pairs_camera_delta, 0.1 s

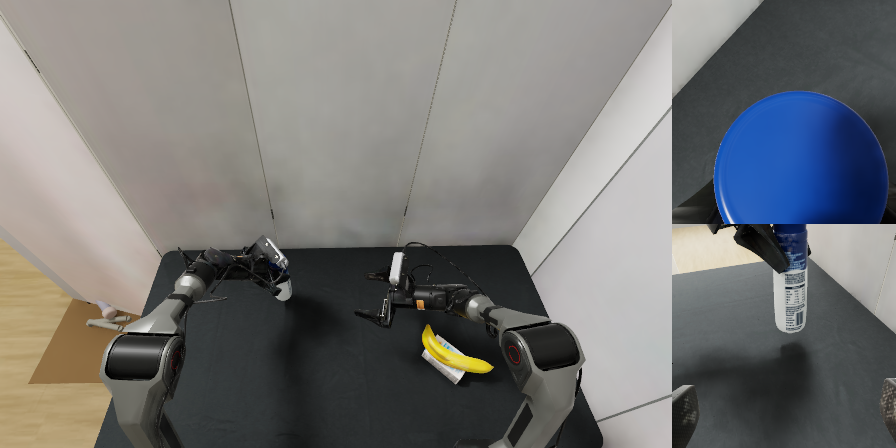R 71 177 874, -91 3 41, 26 -74 62, 99. L -150 126 923, 55 16 82, 61 59 -53, 47. Camera 948, 1 -64 -76

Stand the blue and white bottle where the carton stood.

R: position x=+4 y=+8 z=+9 rotation rx=-1.5 ry=+1.9 rz=-0.3 grip=+1 | L: position x=-33 y=-3 z=-2 rotation rx=+0.7 ry=-3.7 rz=-4.4 grip=-46
